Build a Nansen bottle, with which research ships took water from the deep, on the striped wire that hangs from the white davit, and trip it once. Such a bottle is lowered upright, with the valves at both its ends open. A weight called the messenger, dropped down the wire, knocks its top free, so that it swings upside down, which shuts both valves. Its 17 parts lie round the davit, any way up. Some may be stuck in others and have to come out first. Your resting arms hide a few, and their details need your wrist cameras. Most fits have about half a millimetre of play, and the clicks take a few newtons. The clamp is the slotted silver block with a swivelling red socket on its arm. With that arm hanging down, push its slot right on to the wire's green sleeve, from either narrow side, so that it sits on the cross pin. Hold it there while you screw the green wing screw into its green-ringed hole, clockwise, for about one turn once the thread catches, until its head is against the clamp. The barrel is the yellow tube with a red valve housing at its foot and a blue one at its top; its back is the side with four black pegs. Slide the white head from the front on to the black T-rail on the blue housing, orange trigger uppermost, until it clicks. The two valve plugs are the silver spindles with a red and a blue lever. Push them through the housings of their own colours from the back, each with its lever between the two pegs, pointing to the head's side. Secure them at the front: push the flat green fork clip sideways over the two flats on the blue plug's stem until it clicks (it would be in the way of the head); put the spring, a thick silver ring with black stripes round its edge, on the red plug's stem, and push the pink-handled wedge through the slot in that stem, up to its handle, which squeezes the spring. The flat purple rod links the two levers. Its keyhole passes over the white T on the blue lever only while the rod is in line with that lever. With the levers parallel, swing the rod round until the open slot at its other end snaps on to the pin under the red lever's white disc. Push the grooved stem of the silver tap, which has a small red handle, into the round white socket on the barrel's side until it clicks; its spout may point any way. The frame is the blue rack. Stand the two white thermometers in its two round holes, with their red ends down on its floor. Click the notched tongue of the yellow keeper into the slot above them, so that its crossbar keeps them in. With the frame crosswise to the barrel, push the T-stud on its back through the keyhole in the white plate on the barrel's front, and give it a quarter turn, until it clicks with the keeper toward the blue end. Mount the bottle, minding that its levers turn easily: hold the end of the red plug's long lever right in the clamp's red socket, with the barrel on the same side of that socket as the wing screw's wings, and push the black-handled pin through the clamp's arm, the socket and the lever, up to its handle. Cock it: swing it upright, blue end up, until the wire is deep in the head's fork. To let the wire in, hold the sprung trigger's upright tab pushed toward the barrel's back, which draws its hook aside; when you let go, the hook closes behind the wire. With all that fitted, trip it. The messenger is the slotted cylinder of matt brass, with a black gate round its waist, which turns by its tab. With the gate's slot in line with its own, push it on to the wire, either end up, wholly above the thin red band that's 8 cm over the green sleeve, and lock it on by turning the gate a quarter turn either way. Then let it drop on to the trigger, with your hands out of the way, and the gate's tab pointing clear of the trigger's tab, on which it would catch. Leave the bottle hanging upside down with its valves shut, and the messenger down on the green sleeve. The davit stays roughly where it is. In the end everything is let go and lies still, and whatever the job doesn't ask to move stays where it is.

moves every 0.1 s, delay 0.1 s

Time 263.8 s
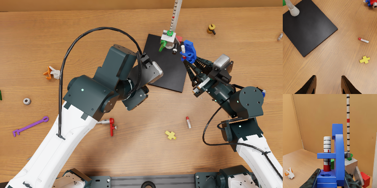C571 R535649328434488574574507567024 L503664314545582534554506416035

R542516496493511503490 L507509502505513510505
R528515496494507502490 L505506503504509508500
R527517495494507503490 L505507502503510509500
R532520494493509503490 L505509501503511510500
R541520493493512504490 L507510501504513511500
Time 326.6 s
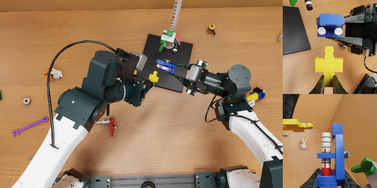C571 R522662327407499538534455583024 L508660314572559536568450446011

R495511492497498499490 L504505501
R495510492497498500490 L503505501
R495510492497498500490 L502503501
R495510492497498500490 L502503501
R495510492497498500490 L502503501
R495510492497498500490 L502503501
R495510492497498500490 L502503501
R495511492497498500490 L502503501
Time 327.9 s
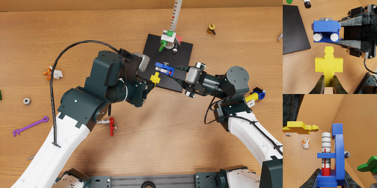C571 R521664326407500536533456584024 L509661314572560535568451445011

R499504498
R499504498
R499504498
R499504498
R499504498
R499502499 L501500502
L503500504499499500490
L503500505
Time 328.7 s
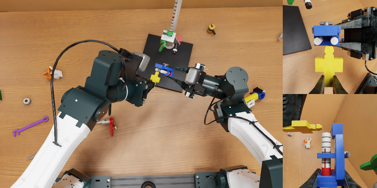C571 R521665326407501536532458585024 L510661315571561535568452445011

L503501505498498500490
L502500503
L502500501
hold
hold
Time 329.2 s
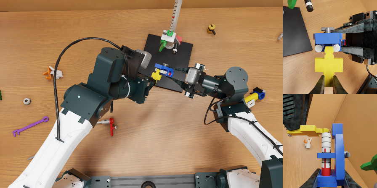C571 R521665325407501536532458585024 L510661316571561536569452446011

hold
hold
L500500500498498499490
L499501501497497499490
L499501501498498499490
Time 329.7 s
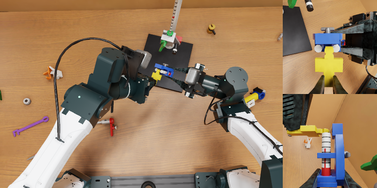C571 R521665325407501536532458585024 L510661316570561536569451448011

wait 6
L499501501
hold
hold
hold
hold
hold
L499500500500500501490
hold
hold
hold
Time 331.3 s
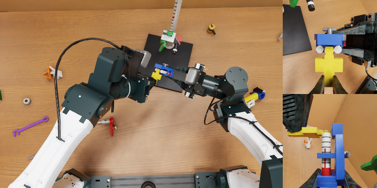C571 R521665325407501536532458585024 L511662317570561536570450449011

hold
hold
hold
hold
hold
hold
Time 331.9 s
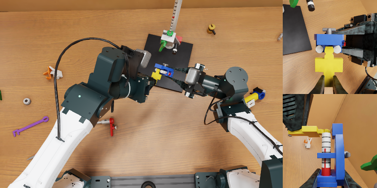C571 R521665325407501536532458585024 L510661317570562536570450449011

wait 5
L501499502
L501498504
L501499503
hold
hold
hold
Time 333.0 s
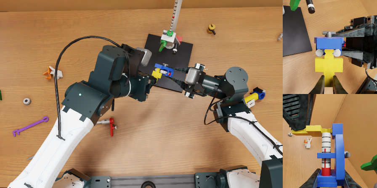C571 R521665325407501536532458585024 L511661317570562536570450449011

L501499503501499500490
L502498506
L502498506
L503497506
L503496507
L503497507
L502497505
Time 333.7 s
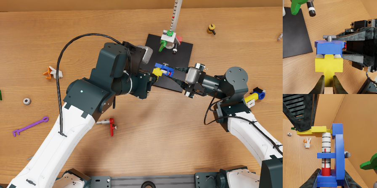C571 R521665326407501537533458585024 L511661319569562536571451449011

R499500497 L501497503
R499500497 L501497503
R499500497 L501497503
R499500497 L501498503
R499500497 L501498502
R499500497 L501498502
R499500497 L501498502
R499500497 L501498502
R499500498 L501498502
L501499502
hold
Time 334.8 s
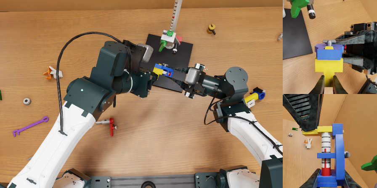C571 R521665325406501535532458585024 L512660320570562537571451449011

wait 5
R499501498500499499490 L500498503501499499490
R497502495500498499490 L499497505502498499490
R497502494 L498496504
R496503491500496499490 L498495505502498499490
R494504489500494499490 L497493506503498499490
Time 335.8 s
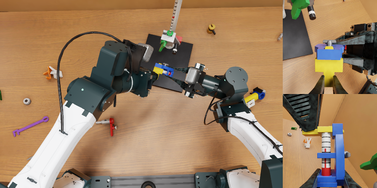C571 R521665326407501536533458585024 L512660320570562537571451449011

R494503488500494499490 L497493506503498499490
R494503488500494499490 L498493506503498499490
R494503489500494499490 L498493506503498499490
R494503488500494499490 L498493506503498499490
R494503488501494499490 L497493506503498499490
R494503488501494499490 L498493506503498499490
R494503489500494499490 L498493506503498499490
R494503488500494499490 L498493506503498499490
R494503488500494499490 L498492506503498499490
R500494499502499500490 L500505497499501500490
R506485510504504501490 L503516488495504502490
R505485510504504501490 L503516488495503502490
R505487509504503501490 L502514491495502502524
R504488508503502501490 L501513493496502502524
R504491507502503501490 L497501495499501500517
R504497506500503500490 L493487496503499498500
R504499507500504500490 L492484495503500498500
R504500507499504500490 L491482494503500498500
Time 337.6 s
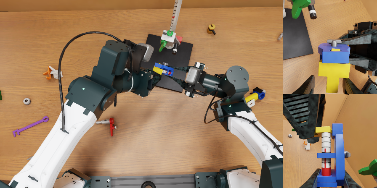C571 R520663325406499534531456585024 L512660321569562537571451449034

R505501507499504500490 L488483492
R505501506499504500490 L487484490
R504502506499504500490 L486484488501501499500
R504503506498504500490 L487484486
R505503506498505500490 L489486487
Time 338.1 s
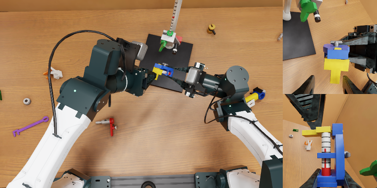C571 R520663325406499533530456585024 L507656320568562539572452451034

R505504506498505500490 L491487487
R504504506498505500490 L494489488500503499500
R504504506498504500490 L495491489
R504505505498504500490 L497492490500503498500
R504505505498504500490 L498495491
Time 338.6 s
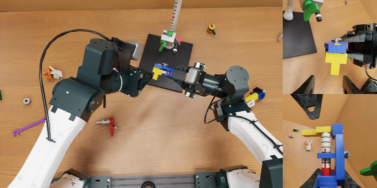C571 R520663325406499533530456585024 L505654319568562540572452450034

R507505505497506499490 L498496490
R509504504497507498490 L498496491
R514507506496510496490 L498496491
R519506508497513495490 L498497491
R526510510495516493490 L498497491
